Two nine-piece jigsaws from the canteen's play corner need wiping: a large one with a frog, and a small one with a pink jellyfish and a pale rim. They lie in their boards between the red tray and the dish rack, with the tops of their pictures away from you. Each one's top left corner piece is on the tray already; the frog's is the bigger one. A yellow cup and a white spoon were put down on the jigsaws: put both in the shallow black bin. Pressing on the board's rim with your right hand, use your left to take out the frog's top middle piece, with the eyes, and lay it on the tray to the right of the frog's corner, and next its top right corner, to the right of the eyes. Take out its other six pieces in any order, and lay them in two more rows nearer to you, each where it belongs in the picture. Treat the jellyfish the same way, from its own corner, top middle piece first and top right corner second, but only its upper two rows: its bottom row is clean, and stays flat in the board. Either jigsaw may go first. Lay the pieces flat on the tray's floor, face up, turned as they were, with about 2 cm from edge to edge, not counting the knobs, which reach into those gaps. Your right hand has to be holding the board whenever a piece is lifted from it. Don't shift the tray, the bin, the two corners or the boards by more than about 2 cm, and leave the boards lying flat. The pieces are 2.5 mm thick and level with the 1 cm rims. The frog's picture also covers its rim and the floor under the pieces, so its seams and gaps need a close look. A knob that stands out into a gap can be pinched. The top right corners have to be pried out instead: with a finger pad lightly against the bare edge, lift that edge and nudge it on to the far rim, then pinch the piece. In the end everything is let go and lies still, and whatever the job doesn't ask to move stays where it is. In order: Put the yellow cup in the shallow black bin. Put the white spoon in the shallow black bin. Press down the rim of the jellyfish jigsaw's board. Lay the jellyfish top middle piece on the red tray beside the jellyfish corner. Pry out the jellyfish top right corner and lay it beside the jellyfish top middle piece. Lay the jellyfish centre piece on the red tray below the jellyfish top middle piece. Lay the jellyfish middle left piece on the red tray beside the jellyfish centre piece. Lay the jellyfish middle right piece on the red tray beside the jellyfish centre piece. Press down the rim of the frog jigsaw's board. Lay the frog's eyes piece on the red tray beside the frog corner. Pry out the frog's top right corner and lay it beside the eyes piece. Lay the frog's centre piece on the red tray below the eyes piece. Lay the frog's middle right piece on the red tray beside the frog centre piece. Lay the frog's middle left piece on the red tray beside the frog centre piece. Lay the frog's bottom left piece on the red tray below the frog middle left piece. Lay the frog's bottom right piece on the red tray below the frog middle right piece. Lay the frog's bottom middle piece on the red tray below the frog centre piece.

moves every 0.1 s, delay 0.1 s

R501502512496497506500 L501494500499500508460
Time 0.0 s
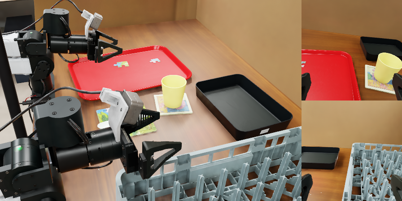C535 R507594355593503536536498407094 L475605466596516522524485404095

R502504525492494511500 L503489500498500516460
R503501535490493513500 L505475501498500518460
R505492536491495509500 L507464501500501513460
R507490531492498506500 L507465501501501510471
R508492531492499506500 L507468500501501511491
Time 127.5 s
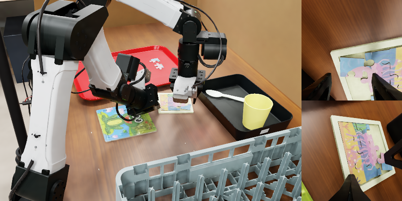C535 R505642438559563551580445476000 L526639439505600501402504521048

R500505500 L498505502500503502500
R500505500 L497507502
R500505500 L497509502
R500505500 L497512502500501503500
R500505500 L495514502500501504500
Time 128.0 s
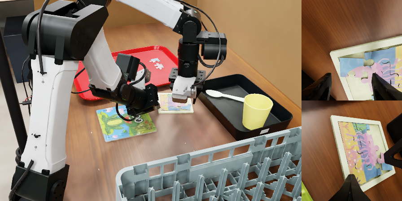C535 R505642438559563551580445476000 L526639439504600501403504523048

R500505500 L495516502500501505500
R500505500 L494519502500500505500
R500505500 L496518502500500504500
R500505500 L496514502500500504500
R500505500 L496512502500500504500
R500505500 L497511502
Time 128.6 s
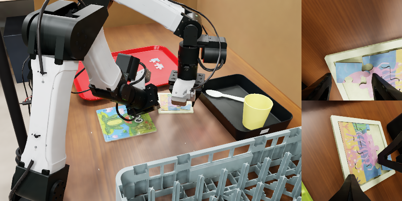C535 R505642438559563551580445476000 L525642439502600502403502523048

R500505500 L498510502
R500505500 L499508502
R500505500 L499507502
R500505500 L500504501
R500505500 L500504501
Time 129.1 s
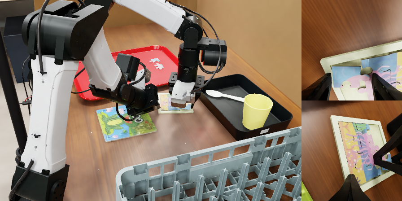C535 R505642438559563551580445476000 L525643439501600502403500523048

R500505500 L500504501
R500505500 L499504500
R500505500 L499504500
R500505500 L499503500
R500505500 L498503500500500501486
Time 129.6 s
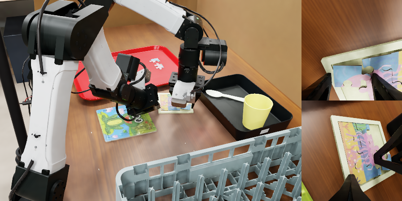C535 R505642438559563551580445476000 L525643440501600502403500523048

R500505500 L499503500500500500486
R500505500 L498504500500500501493
R500505500 L496504500500500501495
R500505500 L497503500500500501495
R500505500 L496503500500500501495
R500505500 L499491499500500498505
R500505500 L502478499499500495500
R500505500 L505468499499500492500
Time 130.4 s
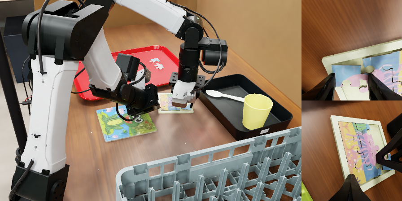C535 R505642438559563551580445476000 L525643440501600502403501523039

R500505500 L507459499499500490500
R500505500 L509454498499500488500
R500505500 L511450497499500487500
R500505500 L510455498499500488500
R500505500 L509464498499500490500
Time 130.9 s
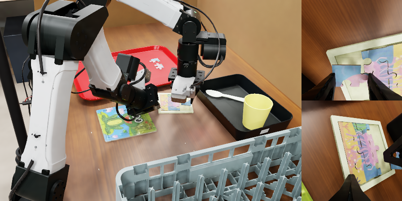C535 R505642438559563551580445476000 L525638440505600501403505523039

R499505500 L507469498499500492500
R500505500 L507471498499501492500
R500505500 L507471498499501492500
R500505500 L507471498499500492500
R500505500 L506473498499500493500
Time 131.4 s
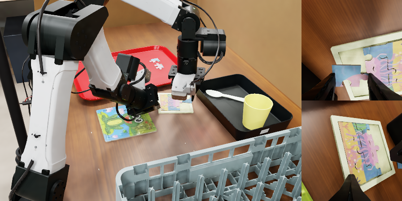C535 R505642438559563551580445476000 L526636440507600501403507523039

R500505500 L505480498500500495500
R500505500 L503490498
R500505500 L502497499
R500505500 L502498499
R500505500 L502498499
R500505500 L502498500
R500505500 L503498500
R500505500 L502499500
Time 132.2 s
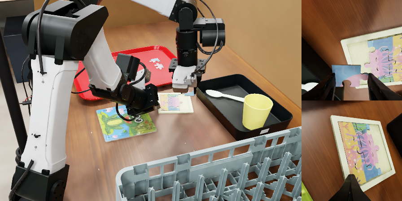C535 R505642438559563551580445476000 L527631440512599500403511523038

R500505500
R500505500
R500505500
R500505500 L496498513500495500500
R500505500 L493496526500490500500
R500505500 L487495537500488500500
R500505500 L484496546500487500500
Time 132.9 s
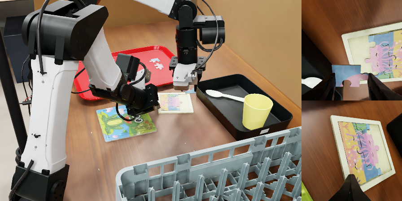C535 R505642438559563551580445476000 L527630443513599501403512519038

R500505500 L483498546500488500500
R500505500 L483501544500489501500
R500505500 L482503542500489501500
R500505500 L483504542499490501500
R500505500 L482503542499490501500
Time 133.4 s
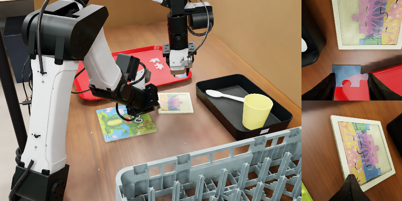C535 R505642438559563551580445476000 L522628464513599504401513501038

R500505500 L482503542499491501500
R500505500 L482503540499491501500
R500505500 L483505540499492501500
R500505500 L483507539499492500500
R500505500 L483508539499492500500
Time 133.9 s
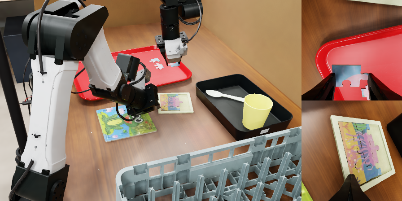C535 R505642438559563551580445476000 L517628482513599506402514485038

R500505500 L483509534499491501500
R500505500 L485509529499490501500
R500505500 L487518515498493503500
R500505500 L488527505497496506500
R500505500 L489527498496498507500
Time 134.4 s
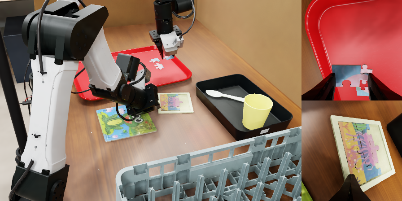C535 R505642438559563551580445476000 L514629493513599508404515476038

R500505500 L489532497496498508500
R500505500 L488535497495498509500
R500505500 L487535496495498509500
R500505500 L488532497496498508500
R500505500 L488529497496498507500
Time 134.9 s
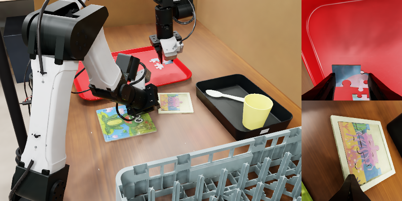C535 R505642438559563551580445476000 L513634493509599506404510475038

R500505500 L488528497496498507500
R500505500 L487530496496499508500
R499505500 L487530496496499508500
R500505500 L488528497496499507500
R500505500 L488526497496498507500
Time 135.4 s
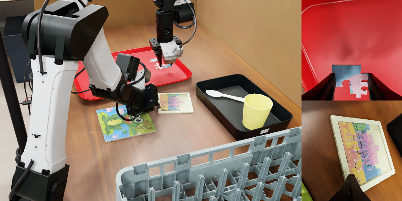C535 R505642438559563551580445476000 L512637493506600505403507475038

R500505500 L488524497496499506500
R500505500 L489522497497498506500
R500505500 L489520497497499505500
R500505500 L489520497497499505500
R500505500 L489520497497499505500
R500505500 L489520497497499505500
